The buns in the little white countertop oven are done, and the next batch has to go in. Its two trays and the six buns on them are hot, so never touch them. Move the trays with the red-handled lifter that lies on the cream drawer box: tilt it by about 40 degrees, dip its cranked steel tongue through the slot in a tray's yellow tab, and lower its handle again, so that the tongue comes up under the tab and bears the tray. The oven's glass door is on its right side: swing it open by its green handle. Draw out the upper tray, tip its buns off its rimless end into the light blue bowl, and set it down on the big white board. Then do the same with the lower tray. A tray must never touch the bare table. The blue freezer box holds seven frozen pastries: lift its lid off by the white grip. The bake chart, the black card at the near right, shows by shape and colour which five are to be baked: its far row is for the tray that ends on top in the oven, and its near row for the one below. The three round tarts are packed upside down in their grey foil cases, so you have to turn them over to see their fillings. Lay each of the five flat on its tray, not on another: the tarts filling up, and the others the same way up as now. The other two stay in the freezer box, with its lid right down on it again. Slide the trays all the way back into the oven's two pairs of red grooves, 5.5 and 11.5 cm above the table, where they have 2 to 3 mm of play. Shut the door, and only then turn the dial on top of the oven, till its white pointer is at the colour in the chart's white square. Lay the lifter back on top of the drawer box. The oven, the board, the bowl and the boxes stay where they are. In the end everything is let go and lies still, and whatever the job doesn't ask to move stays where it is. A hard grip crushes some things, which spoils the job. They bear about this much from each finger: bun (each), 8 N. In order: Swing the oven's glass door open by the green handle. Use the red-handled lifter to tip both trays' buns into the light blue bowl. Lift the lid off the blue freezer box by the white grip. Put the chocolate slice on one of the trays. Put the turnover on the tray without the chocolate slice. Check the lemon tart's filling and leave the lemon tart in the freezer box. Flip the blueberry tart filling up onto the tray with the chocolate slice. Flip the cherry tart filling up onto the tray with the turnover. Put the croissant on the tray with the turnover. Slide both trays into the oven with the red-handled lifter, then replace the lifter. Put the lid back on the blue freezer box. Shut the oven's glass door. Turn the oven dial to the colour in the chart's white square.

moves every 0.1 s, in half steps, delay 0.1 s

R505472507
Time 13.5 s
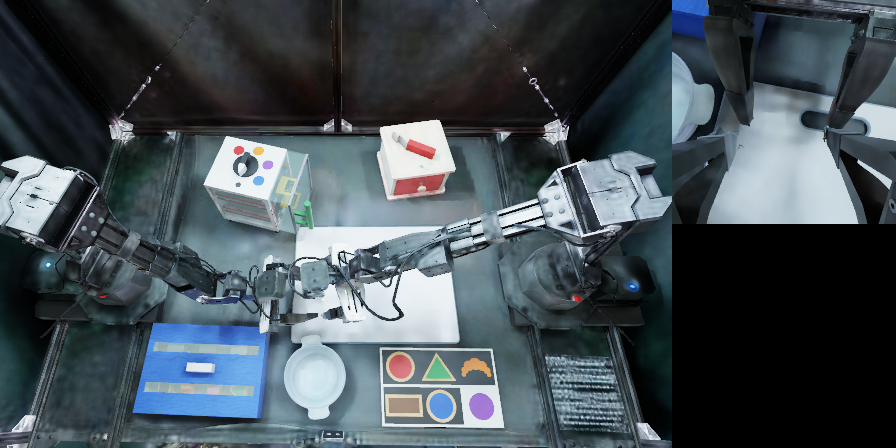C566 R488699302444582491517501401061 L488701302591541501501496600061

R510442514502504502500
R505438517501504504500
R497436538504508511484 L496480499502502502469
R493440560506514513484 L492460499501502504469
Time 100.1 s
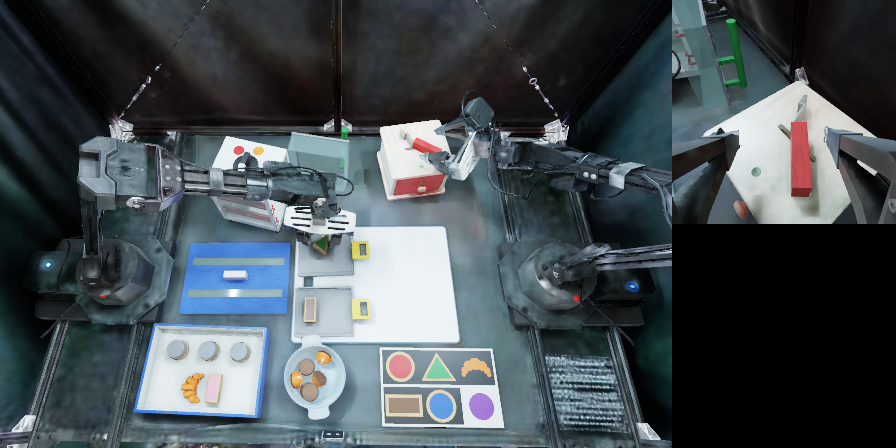C566 R548675383426547548447503415061 L488712337500600501401500511042

R424446492514492501500
R448456496510496502500
R450456495508498501500 L498478498
R443454489508498501500 L500456498
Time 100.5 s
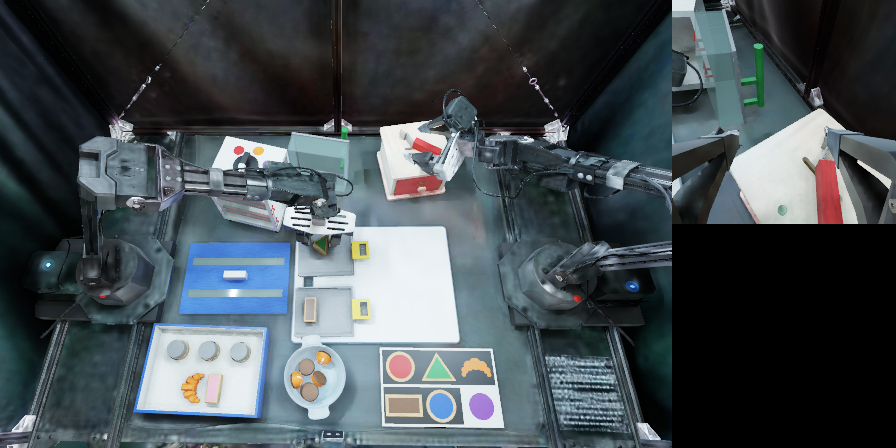C566 R538670381425546547450507414061 L488712337500600501401500511042

R427444476509494504500 L501438496
R448456484507496505500 L509446498
R450456483507496505500 L507452473501500494510
R447456478506498503500 L503454450501500496510
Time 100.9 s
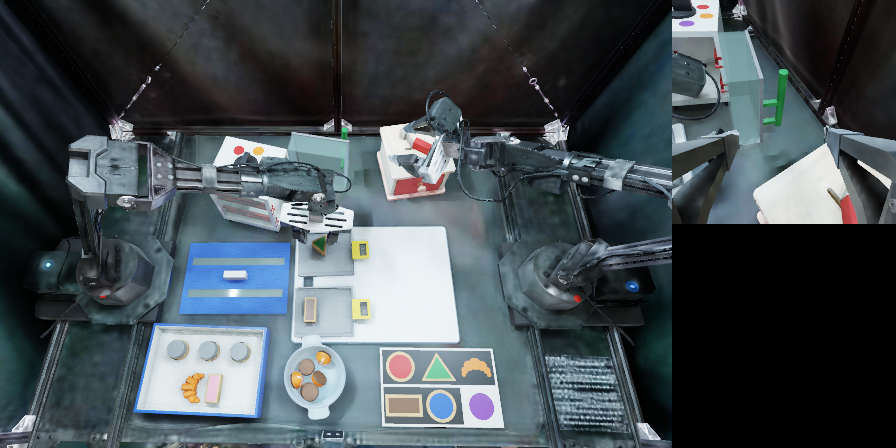C566 R529665376423544546453509412061 L486706336498600501401498510045

R434448463505494505500 L498450433501500496506
R452460475504496503500 L495468452
R456462474504496503500 L489478449
R453456469503498505500 L480484441
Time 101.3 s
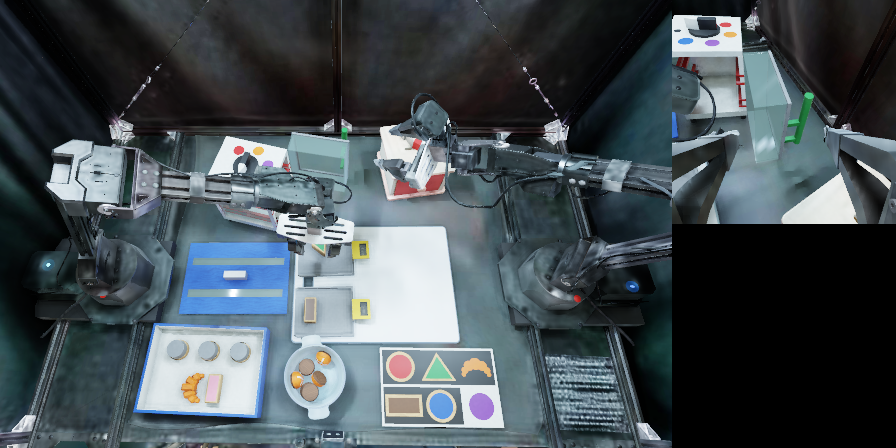C566 R521661370421543544455510411061 L485701326499600501401498510051

R442450453503494505500 L475482424500498498500
R456462465503496505500 L484486442
R460460464503496507500 L480488445
R459458458501496506500 L472488442
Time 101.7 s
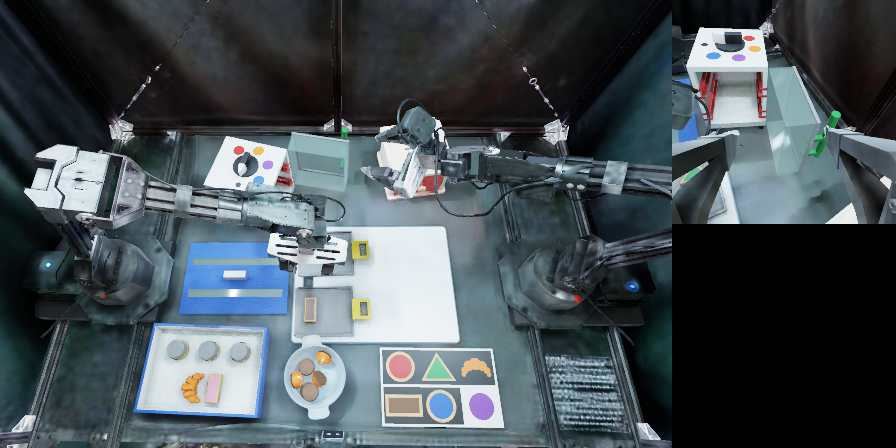C566 R513656362420543541459509409061 L481700314499600501400498509051

R452452442503494505500 L468486429499498496500
R463460459503496505500 L478488445
R467462457501496504500 L473492448
R466456453499496504500 L464492444
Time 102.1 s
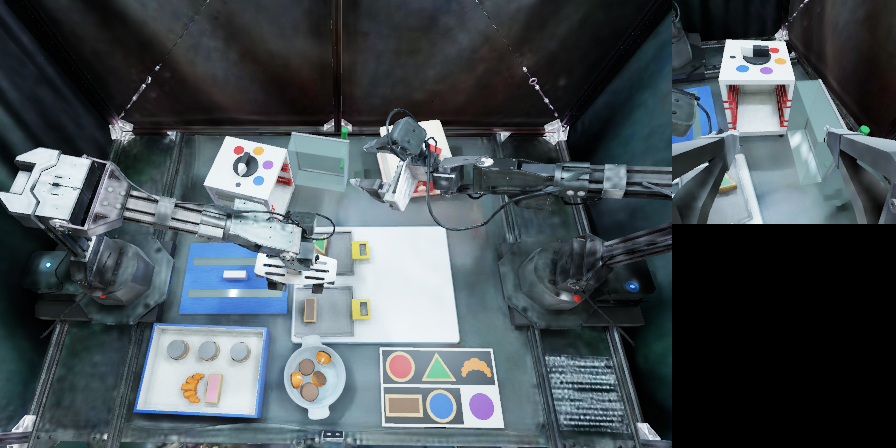C566 R507652353418542539461509408061 L476699304500600501400500509051

R460452433499494504500 L458490431500498500500
R469462449499496504500 L471490448
R475462451499496504500 L466492453
R475460447497496504500 L456494451
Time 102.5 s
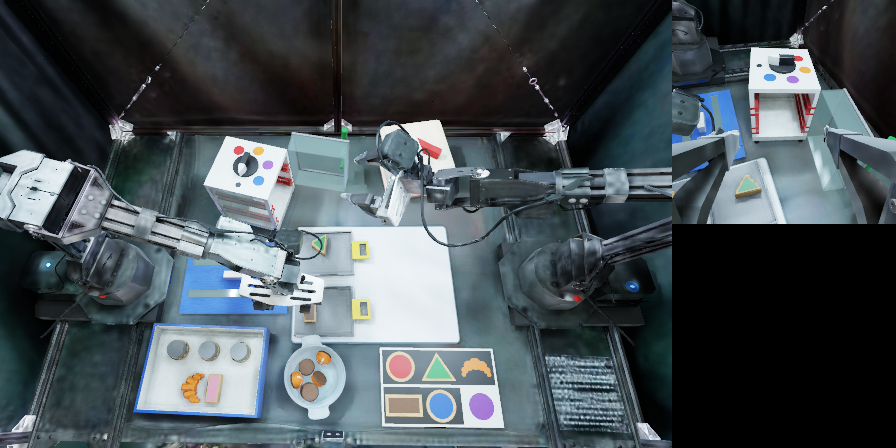C566 R503649344417543536464508407061 L471698296499600501400499508051

R472456430497494506500 L448494439498498498500
R477464447499494504500 L462498454
R481464448499494504500 L459498460
R484462442497494504500 L449498458500496500500
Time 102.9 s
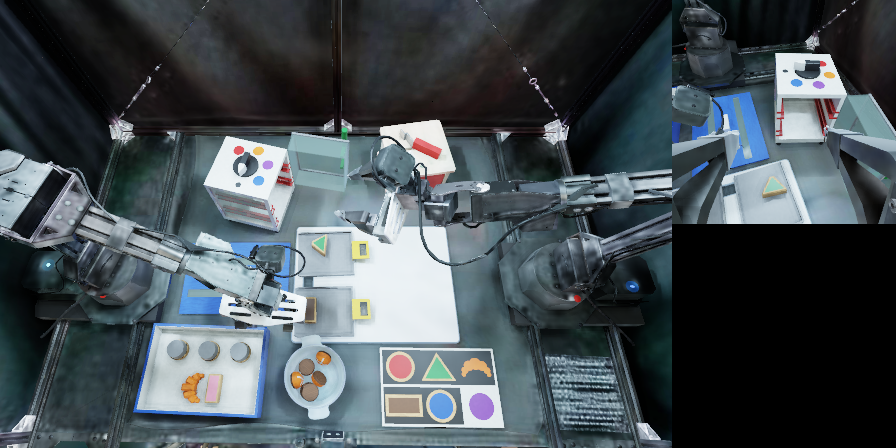C566 R500646334416544532467505406061 L463697287500600501400500508051

R483460426498492502500 L439498446
R486464444499494504500 L455498459
R490464445498494502500 L453500467
R493464440496494501500 L443502467
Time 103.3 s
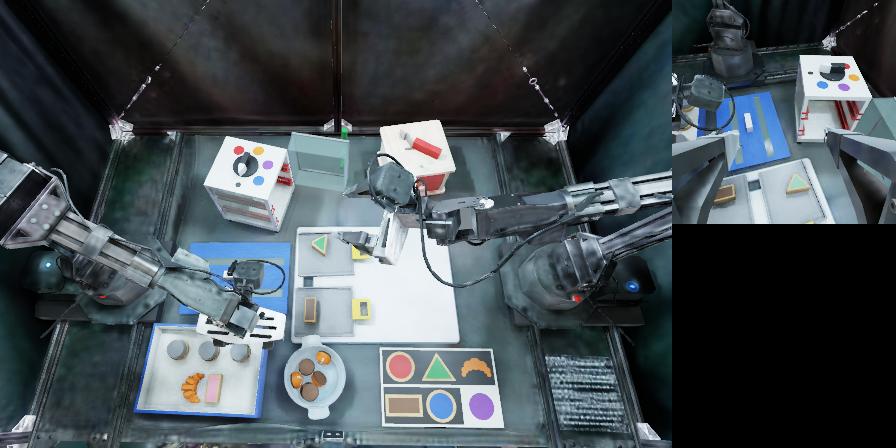C566 R499643323415545527471504404061 L454697280500600501400500507051

R493462428496494501500 L434504459500498502500
R495468442498494502500 L449504468
R497470453498494502500 L457504480
R499468461 L460506484
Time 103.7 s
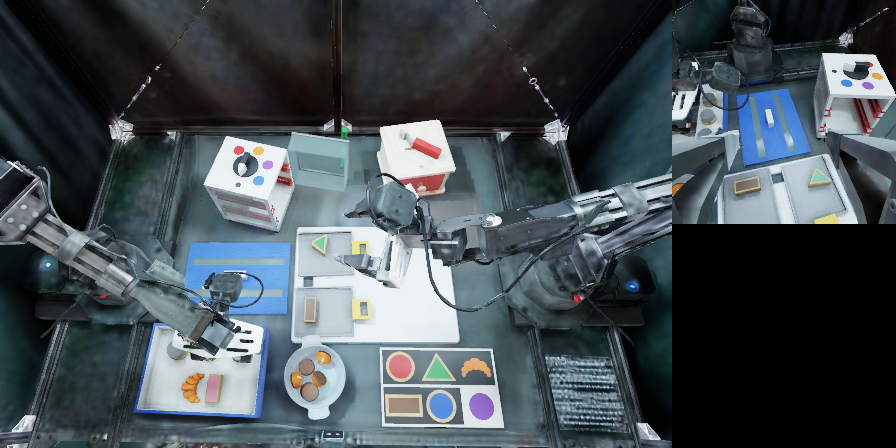C566 R499641312415548522475501403061 L445697274500600500400500506051

R498468465499496504500 L460504484
R499472463 L464504485
R497472473497498504500 L471506491
R498474477 L477506492
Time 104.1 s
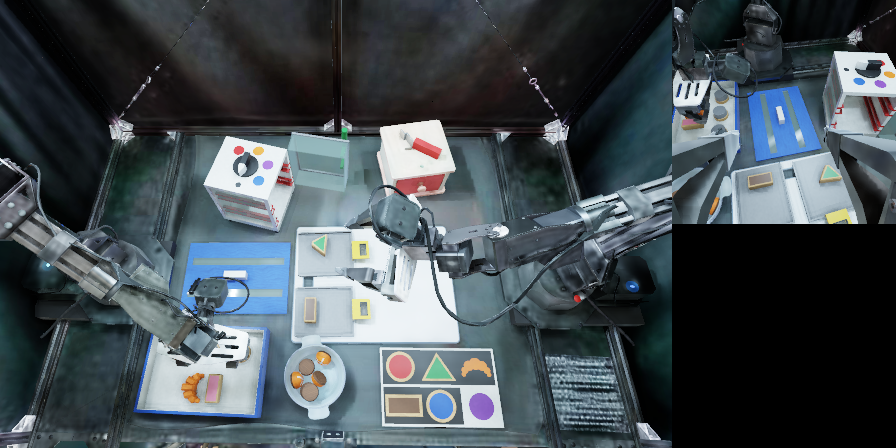C566 R500640306415549520478501403061 L439697272500600500400500506051

R497474483 L481506494
R495474481499498504500 L481504492502498502500
R495474483 L481504492
R495474483 L481506492
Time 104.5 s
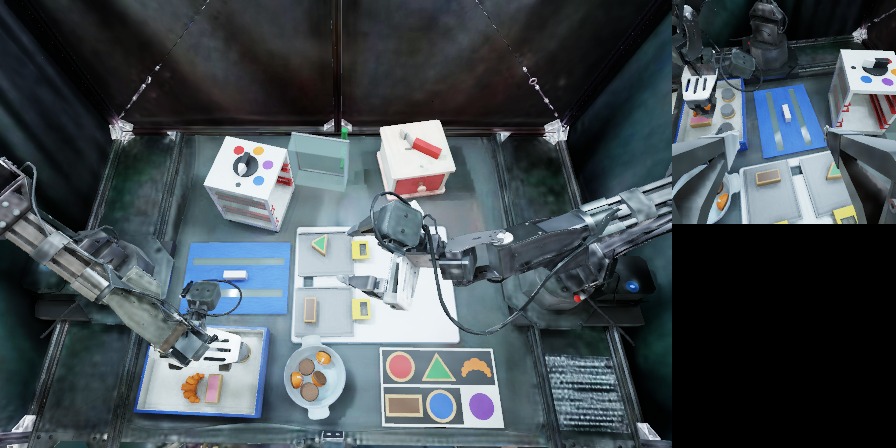C566 R500639303415549519478500402061 L437697270501600500400501505051

R496474489 L487506495
R495476495 L492504500
R494476497 L496506501
R494478501 L496506501
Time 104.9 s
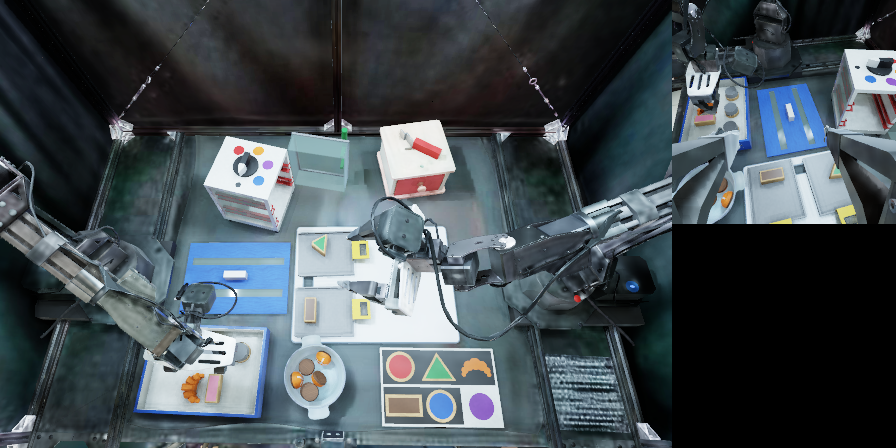C566 R500638302415549519478500402061 L435697270500600500400500506051

R496482497 L498506502
R496490497 L498504502
R498496500 L498504502
L498504500
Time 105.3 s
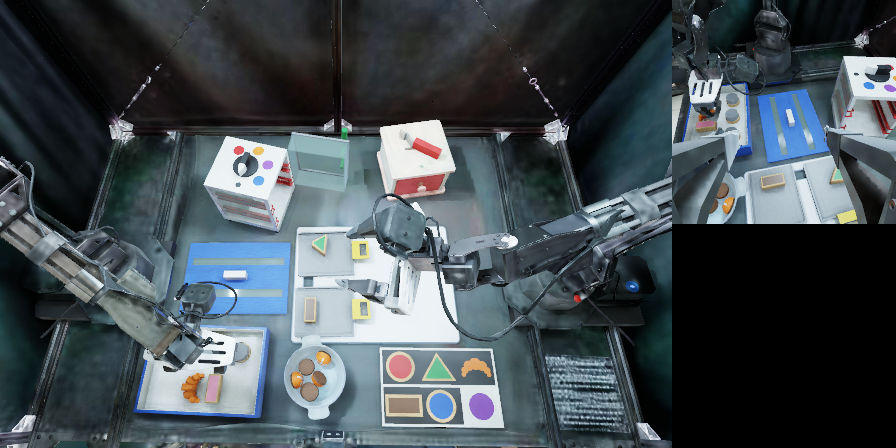C566 R500636301414548519478500402061 L435697270500600500400500505051

hold
hold
hold
hold
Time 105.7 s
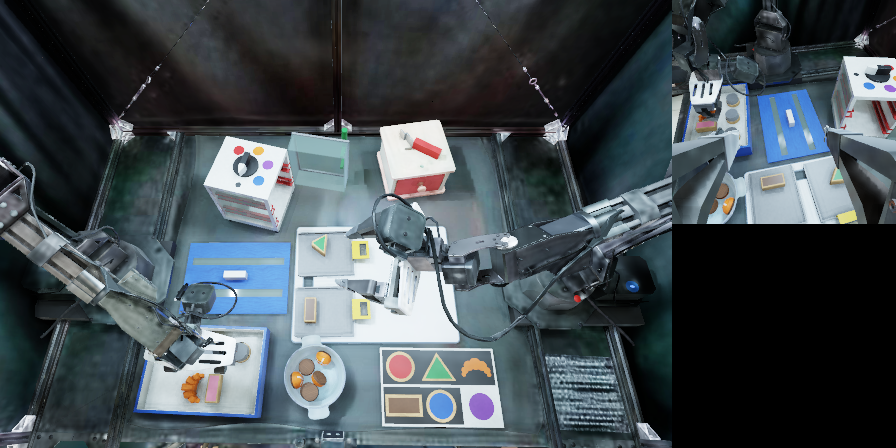C566 R500636301414548519478500402061 L435698270499600501400499505051

hold
L526508513
L552516526
L562514526
L566514527
L566518529
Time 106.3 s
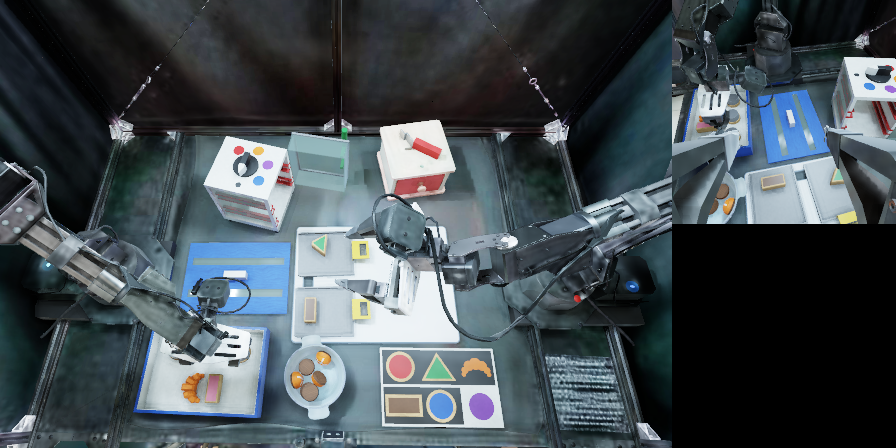C566 R500636301414548519479500402061 L442702274498600502400498506051

L546530525
L521540520500498500500
L508540510
L500540508
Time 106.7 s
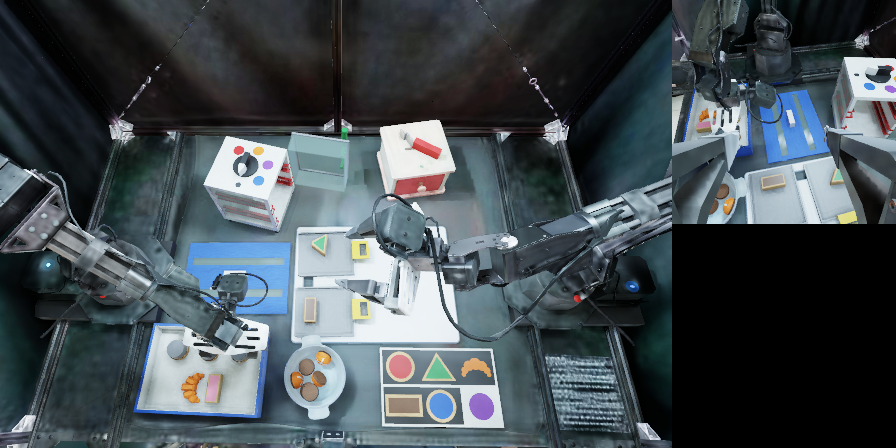C566 R500636301414548519479500402061 L446708277498600502400498505051

L504518501498500498500
L503498494497498495500
L503490494
L503492496
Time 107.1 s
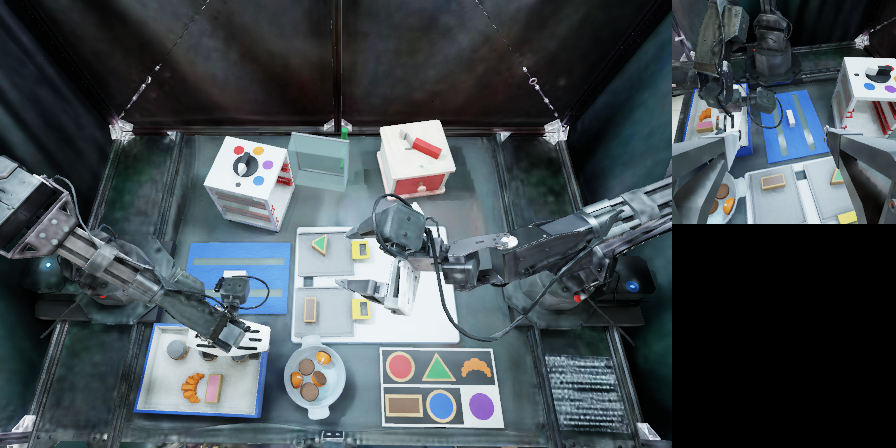C566 R500636301414548519479500402061 L446711277498600501400498504051

L502494498
L502494498
L502494498498500498474
L502492498498500498474
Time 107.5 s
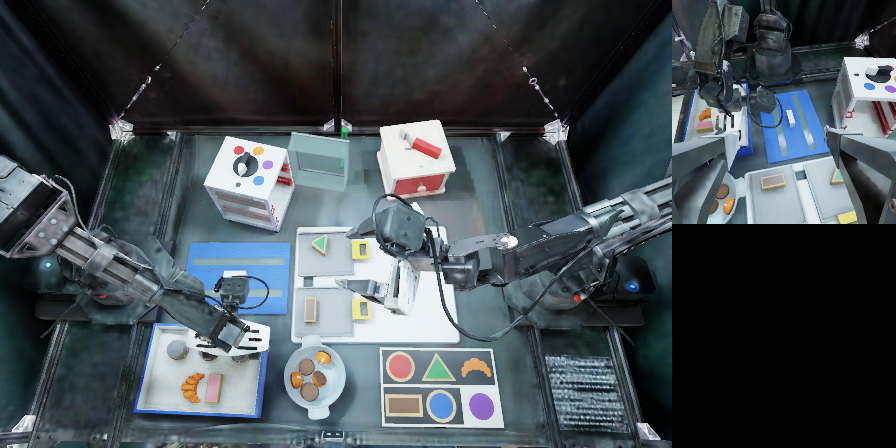C566 R500636301414548519479500402061 L447711277499600501400499504040

L502494500498500498485
L500496500500500498490
L500500500500500500490
L500498498500502500490
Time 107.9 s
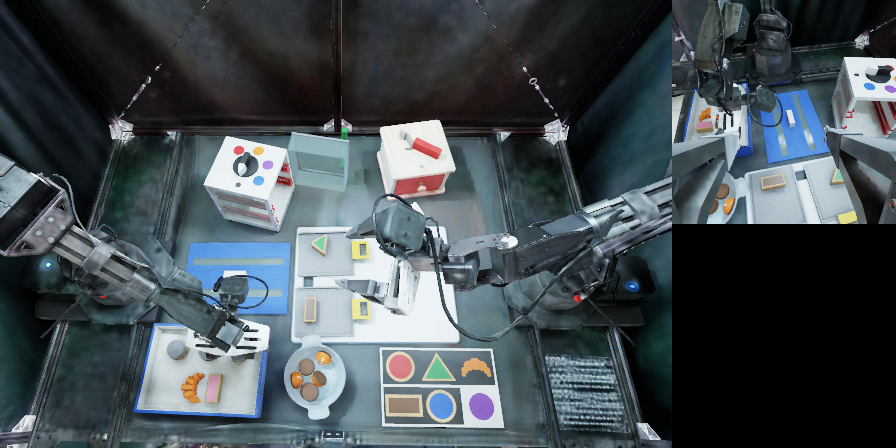C566 R500636301414548519479500402061 L447710277500600501400500504036

L500500500
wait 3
L502466500
L500432500
L523410498494500487490
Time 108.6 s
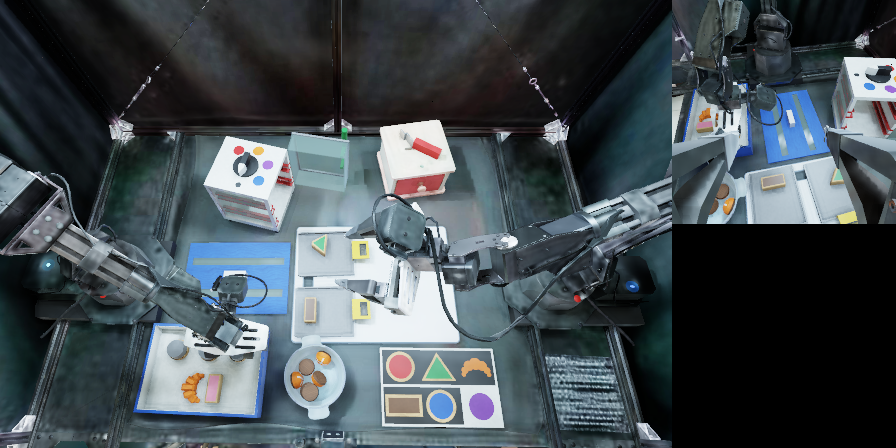C566 R500636301414548519479500402061 L446706277499600501400499504036

L541408499490500476490
L557432498486500465490
L569454503483500458490
L576468506484500454490
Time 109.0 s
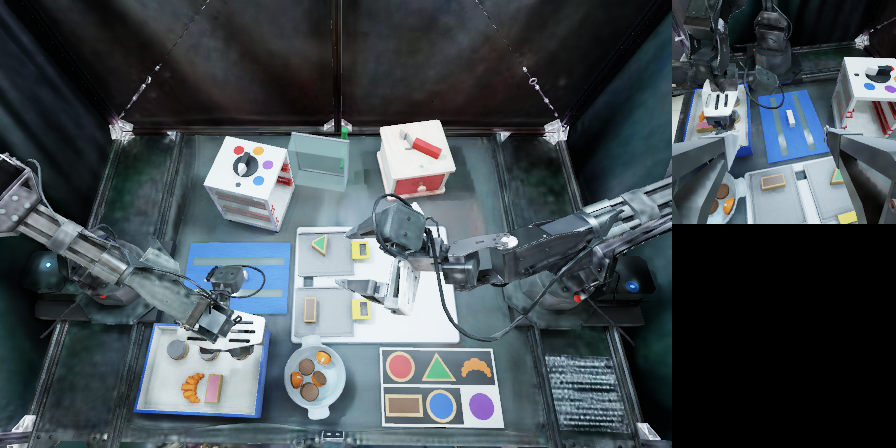C566 R500636301414548519479500402061 L454693276517598493402517505036

L572476509486500455490
L569474511486500457490
L569472513486500455490
L568468515488500455490
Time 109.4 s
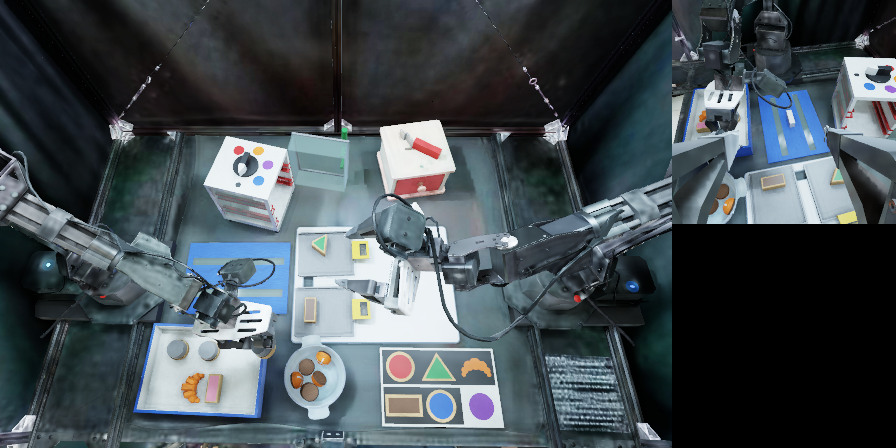C566 R500636301414548519479500402061 L466688277542589485410543503036

L566466516490500455490
L564464518490500455490
L563460522490498453490
L561456522492498454490
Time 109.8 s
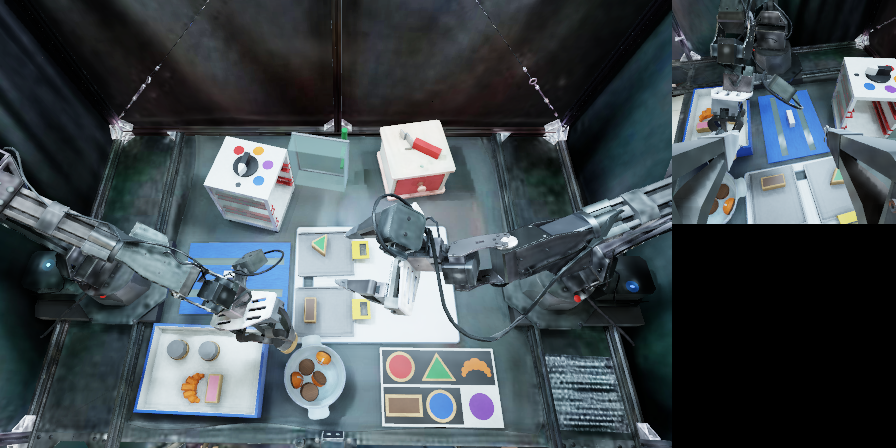C566 R500636301414548519479500402061 L477682279565573479425566500036

L557456521492498454490
L552454524495500452490
L548452527495498452490
L544452528495498452490
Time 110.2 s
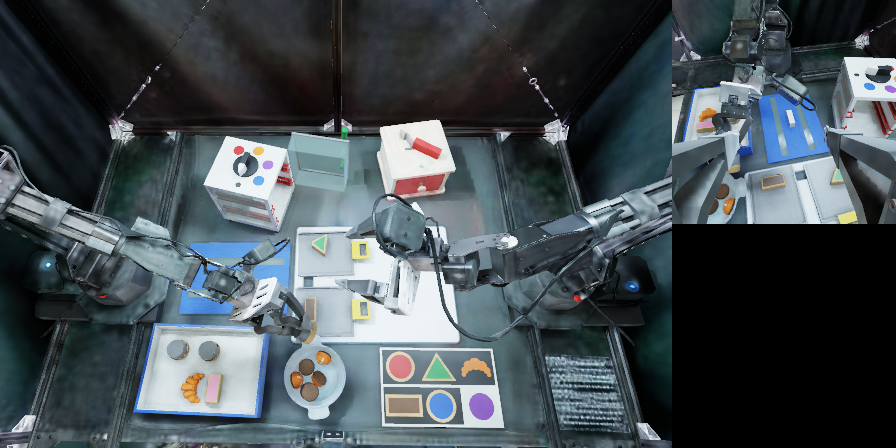C566 R500636301414548519479500402061 L486674282583551476447585496036

L540452528494498454490
L533456531496498455490
L529454532498498455490
L522454533499498453490
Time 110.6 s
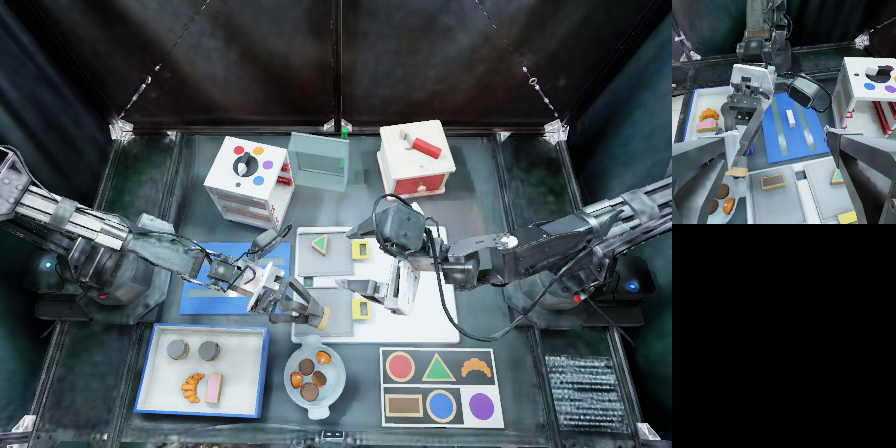C566 R500636301414548519479500402061 L492665287594525476472596493036

L518454536499496453490
L509456538497496453490
L503456537499496453490
L495456540499494453490
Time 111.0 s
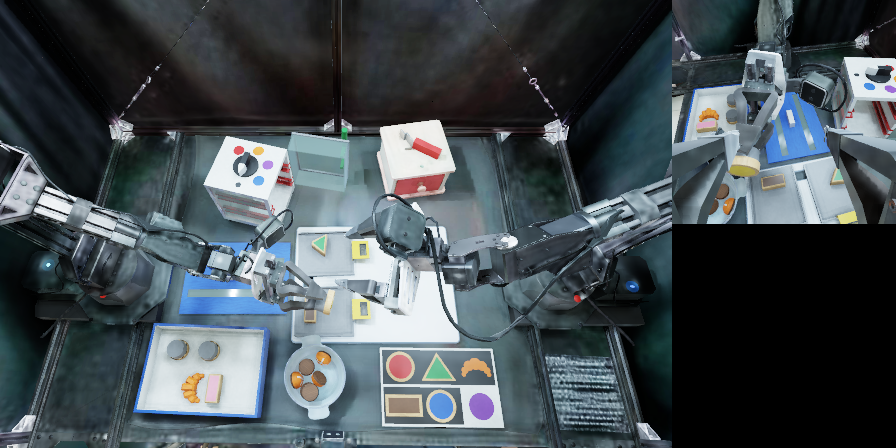C566 R500636301414548519479500402061 L494656292597497477500600491036

L488458541498494455490
L480462543498494455490
L473464546499492453490
L475474538499492463490
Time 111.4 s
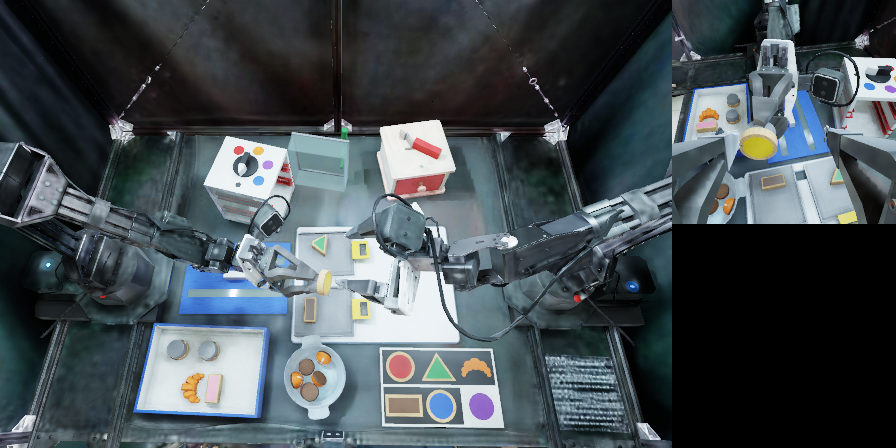C566 R500636301414548519479500402061 L491648298593470480528595490036

L478482529499494473490
L484492521499496484490
L486494520501496486490
L487496518500496488490
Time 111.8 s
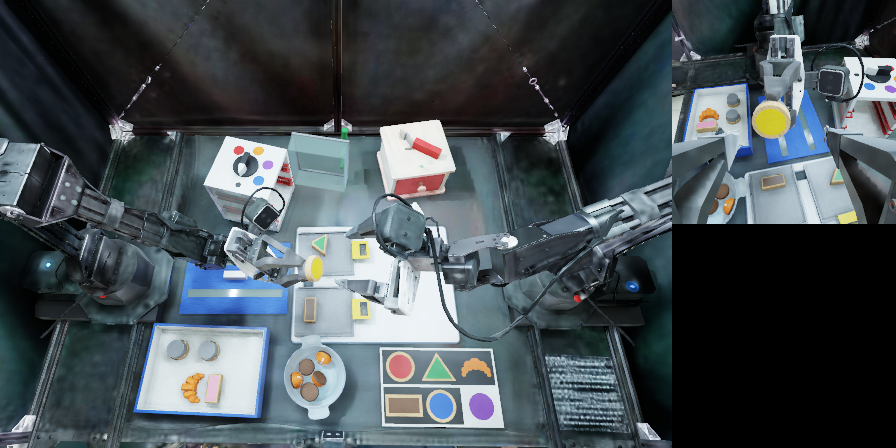C566 R500636301414548519479500402061 L487645301589458481541591489036

L488496518500496488490
L487496518500496488490
L491500515500496492490
L496502511
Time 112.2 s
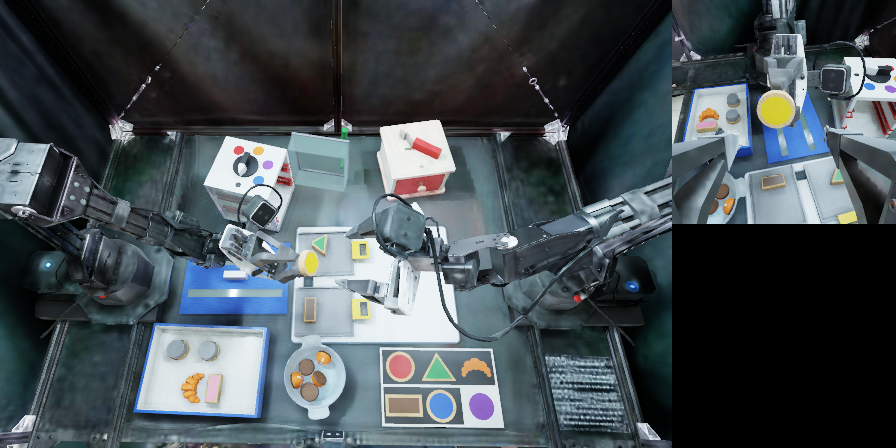C566 R500636301414548519479500402061 L486644303586452482547588489036

L499504508
L499506506
L499506508
L499504508
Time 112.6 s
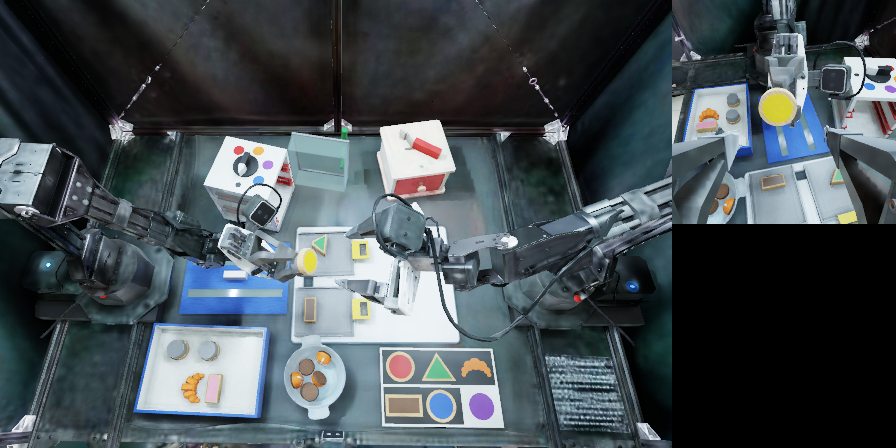C566 R500636301414548519479500402061 L485644303586452483547588489036

L499502506
L499502506
hold
hold
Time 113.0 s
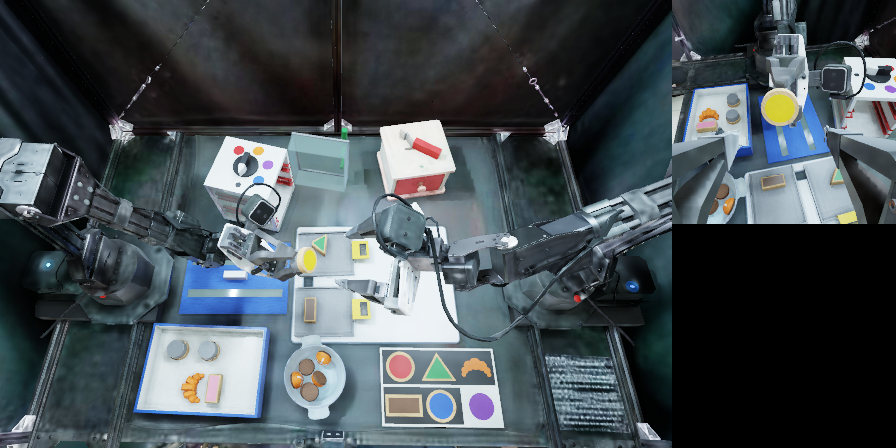C566 R500636301414548519479500402061 L485644304586452483547587490036

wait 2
L512494488500502508490
L526486472499506516490
L532492457499508526490
L536502450500510533490
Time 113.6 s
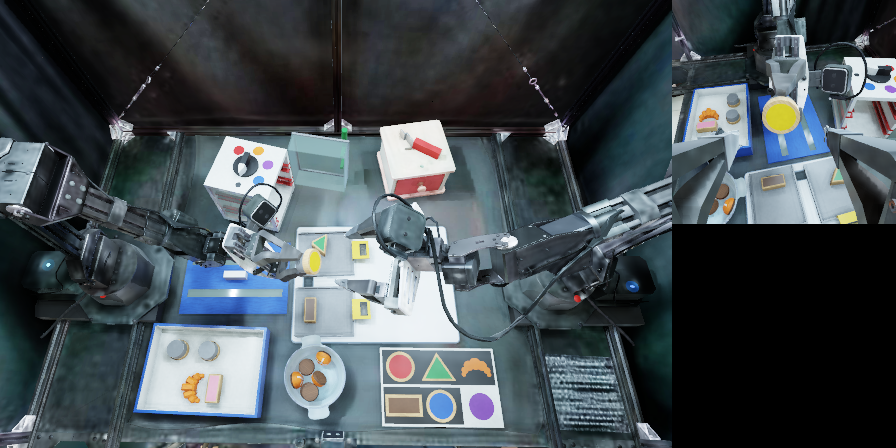C566 R500636301414548519479500402061 L489646302591461483538592490036

L532514451499510538490
L527518452499508540490
L521522455501508541490
L515524454501508541490
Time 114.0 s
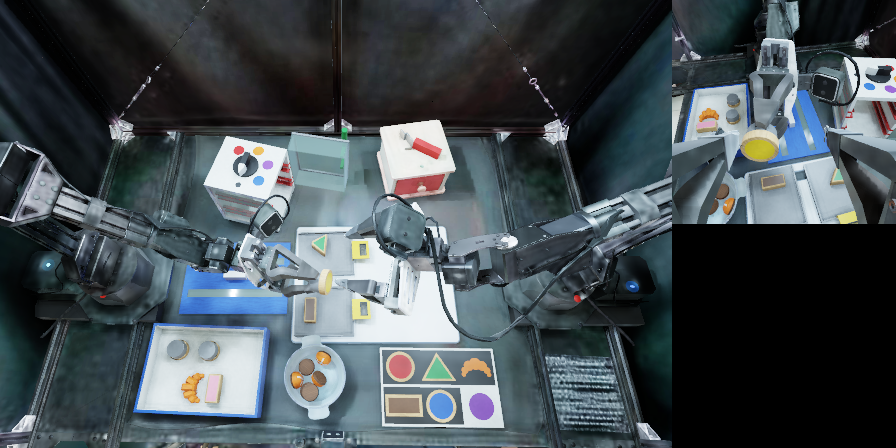C566 R500636301414548519479500402061 L493652295597487479511599490036

L506528456501506541490
L502528458501506541490
L496528457501506541490
L492526458501506541490
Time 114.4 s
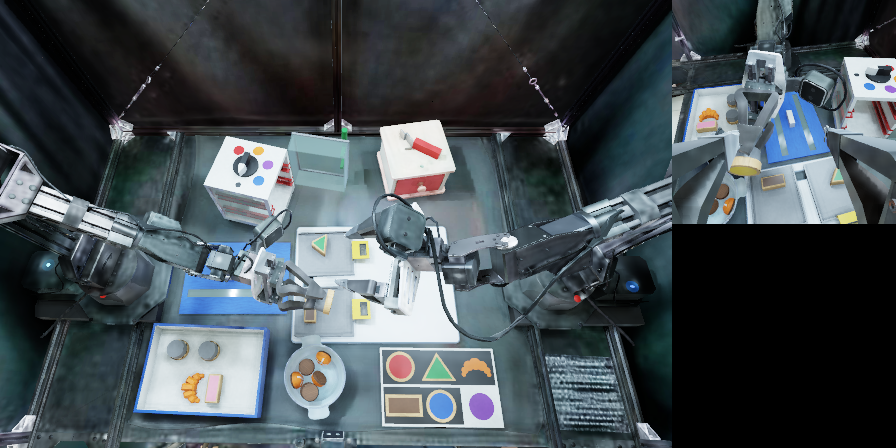C566 R500636301414548519479500402061 L493661289596514477483598491036

L485526459501504541490
L481530462501504541490
L474530463501504541490
L470532466502504541490
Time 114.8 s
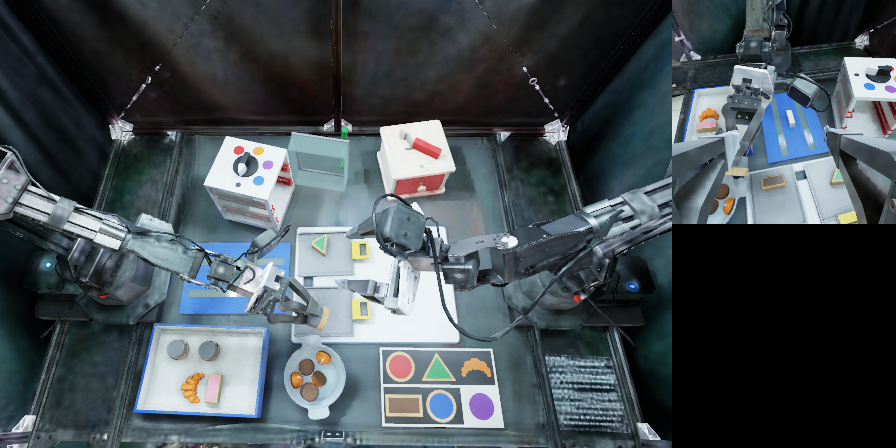C566 R500636301414548519479500402061 L488670285588541476457590492036

L465530467504504542490
L462526466505504540490
L457528470506502542490
L455532469506504542490
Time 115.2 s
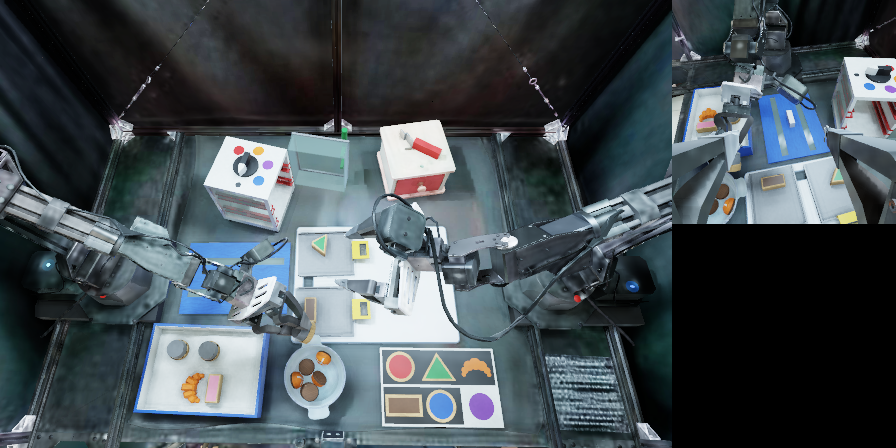C566 R500636301414548519479500402061 L481679281573564478434575496036

L452532473506502542490
L448534474508502544490
L446534476510502545490
L443532477510500545490
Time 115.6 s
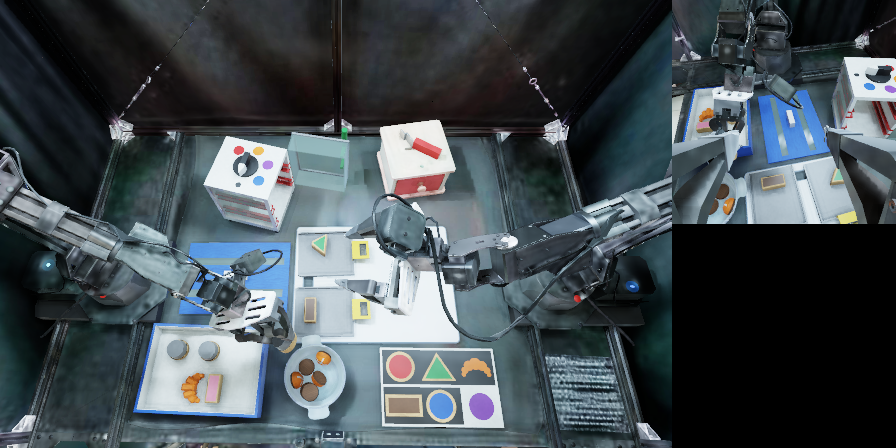C566 R500636301414548519479500402061 L471686278553583482416554500036

L443524479510500543490
L441522481510500543490
L440516483513500541490
L438518482515500541490
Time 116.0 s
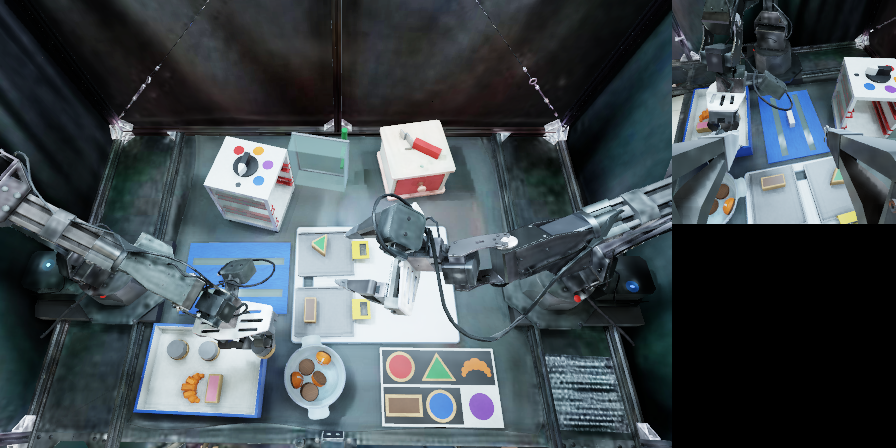C566 R500636301414548519479500402061 L459692277528595488404529503036

L442514483515500539490
L446512486513498537490
L455526492513498529490
L464536495510500522490
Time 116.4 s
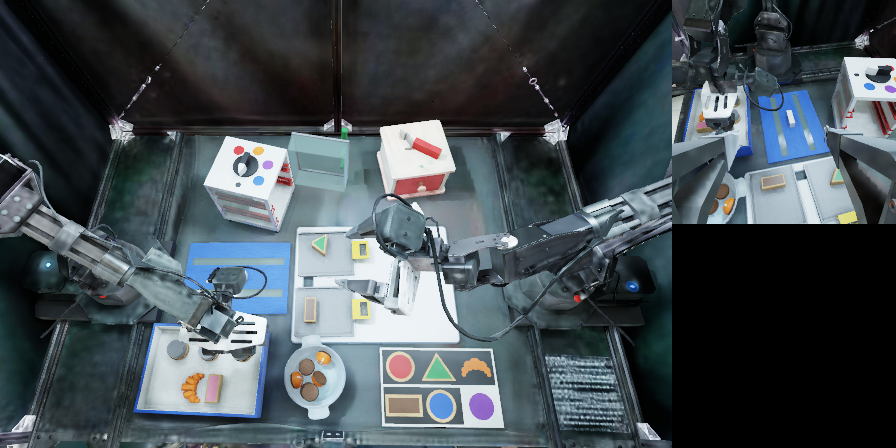C566 R500636301414548519479500402061 L449697276506600497400506504036

L476530496506500513490
L487530495503500507490
L489532496
L493532495502500502490
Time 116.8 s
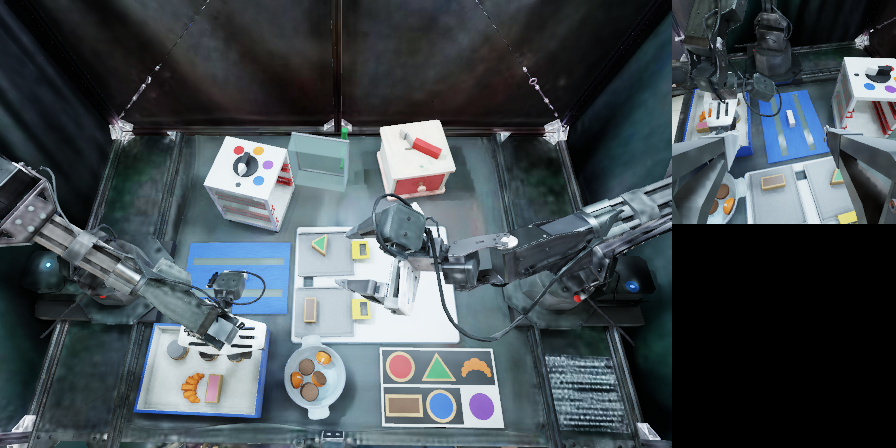C566 R500636301414548519479500402061 L447703276501600499400501504036

L491522494
L494518499
L496516499
L498516502
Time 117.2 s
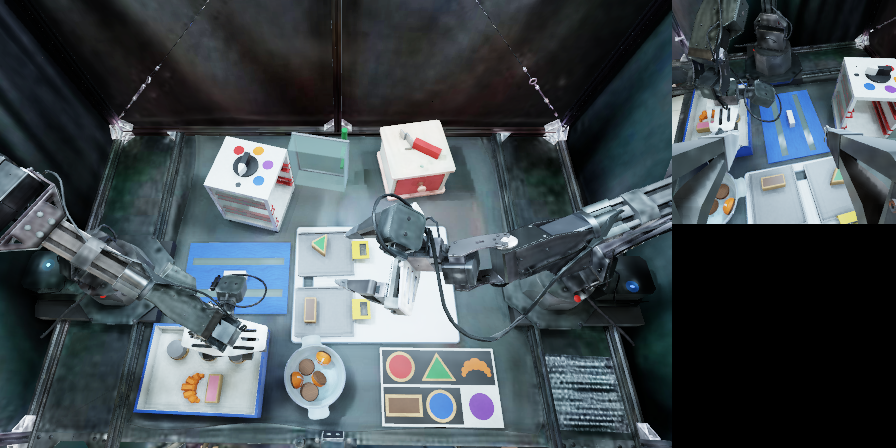C566 R500636301414548519479500402061 L447706276501600499400501504036

L496516501
L495516503504500503490
L499514506
L499510504
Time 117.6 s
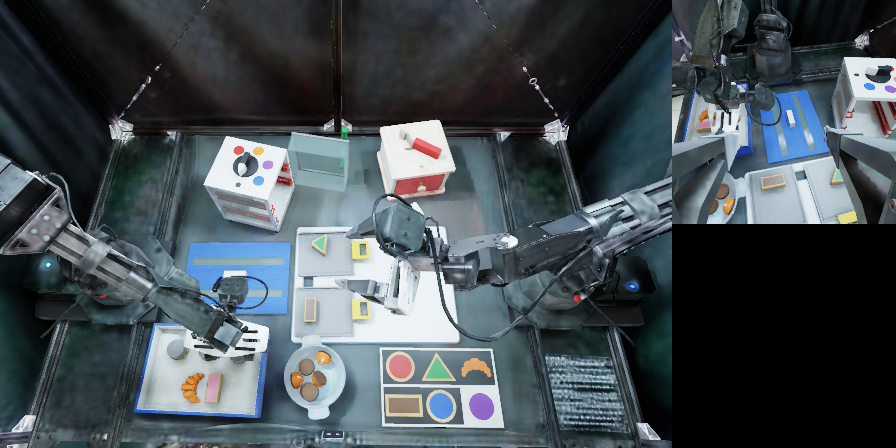C566 R500636301414548519479500402061 L447709276500600500400500505036

L500504502
hold
L497500504
L496498501
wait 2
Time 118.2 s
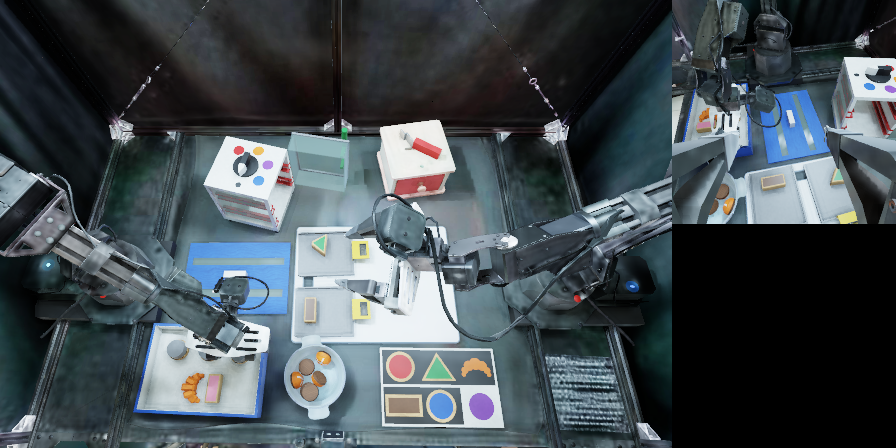C566 R500636301414548519479500402061 L447710276500600500400500505036

hold
hold
L500500500500502500515
L500500500500502500515
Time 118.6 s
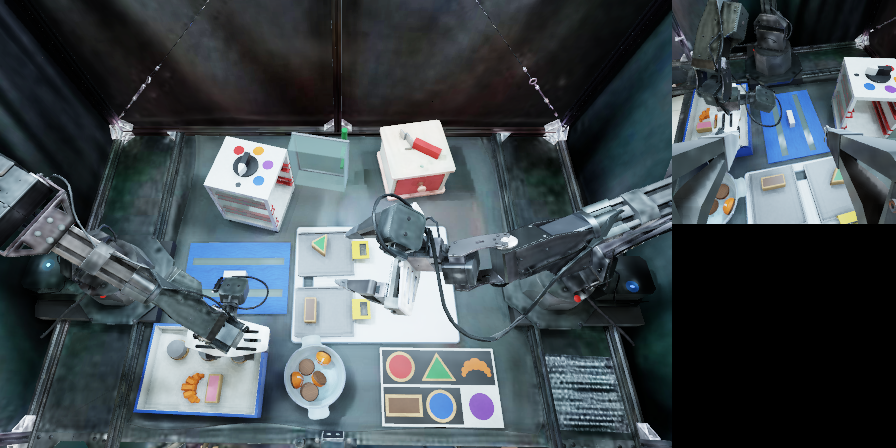C566 R500636301414548519479500402061 L447710276500600501400500505039

L500498500500500498511
hold
hold
hold
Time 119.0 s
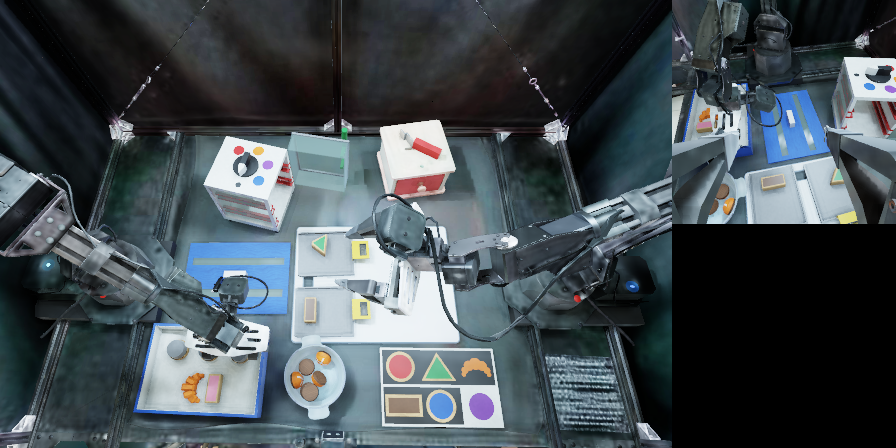C566 R500636301414548519479500402061 L447710277500600501400500504050

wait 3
L500470498
L498444498
L476438487
L456444475
L454460473
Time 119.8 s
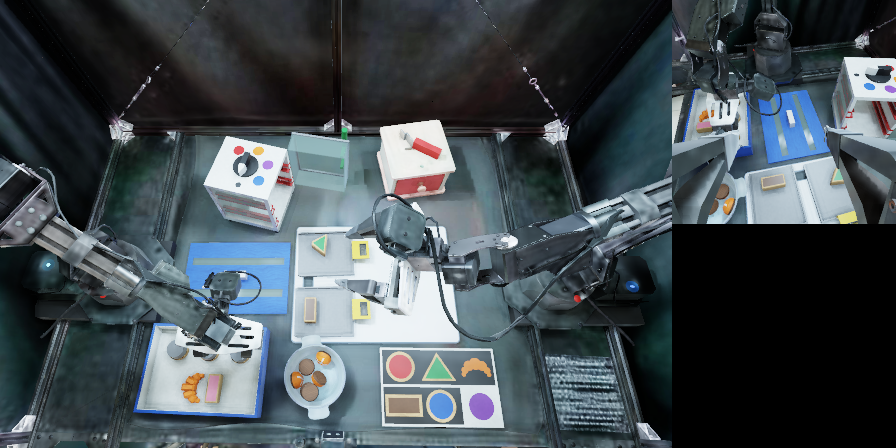C566 R500636301414548519479500402061 L443700275500600501400500503050

L441478479
L432492483
L430498485
L451502489
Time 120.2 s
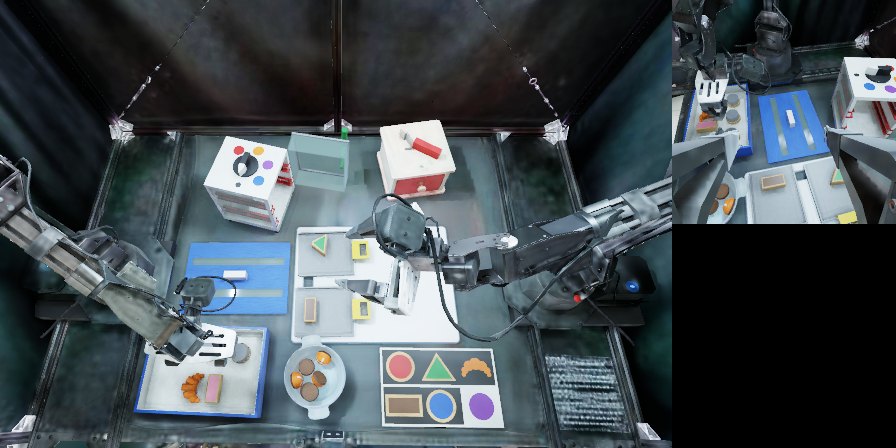C566 R500636301414548519479500402061 L432697272501600500400501504050

L458504496
L462504499
L462504499
L468504498
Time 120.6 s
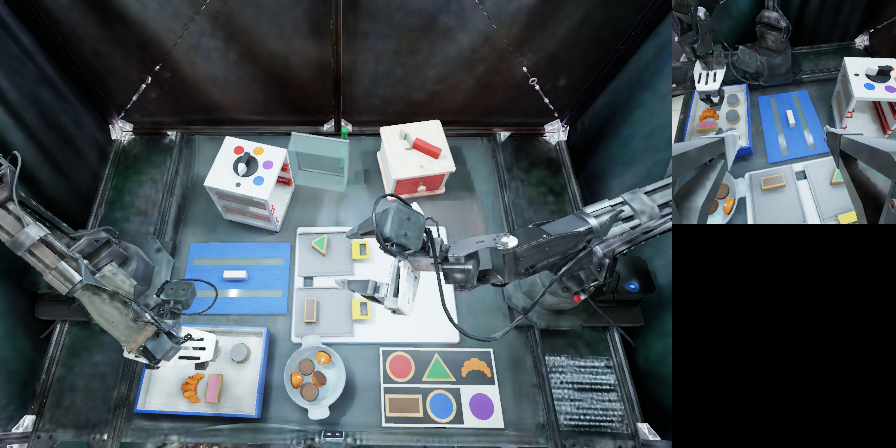C566 R500636301414548519479500402061 L425697271501600500400501504050

L474504499
L480504500
L480504500
L482504499
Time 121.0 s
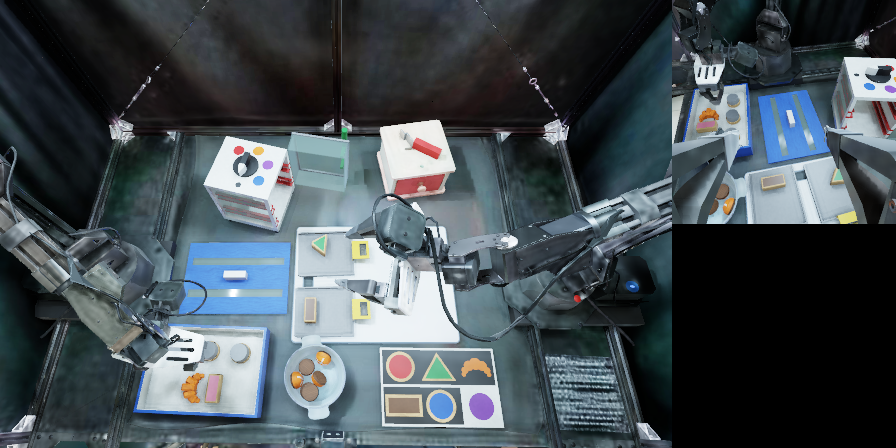C566 R500636301414548519479500402061 L421697271501600500400501504050

L480506500
L482506501
L489506502
L496506501
